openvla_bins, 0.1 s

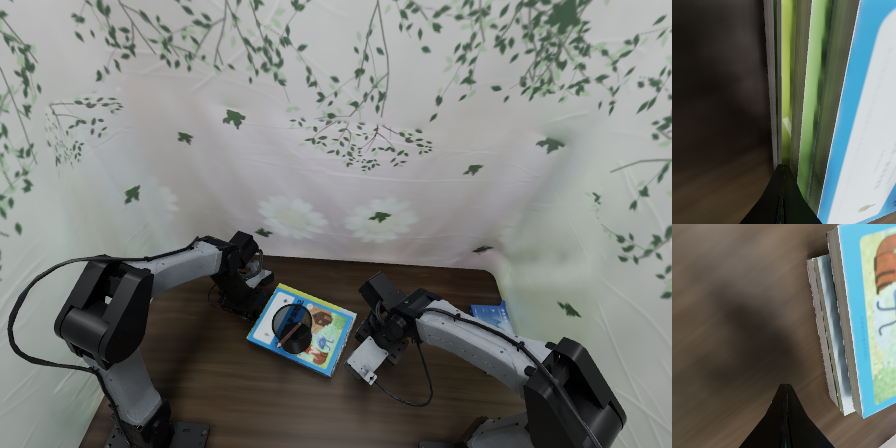R 76 288 762, -29 58 76, -76 -62 19, 0. L -209 238 841, 24 75 62, 88 10 -46, 0. Camera 826, 3 -68 -73

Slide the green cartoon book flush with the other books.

128 128 128 128 128 128 0 129 129 127 128 128 128 0
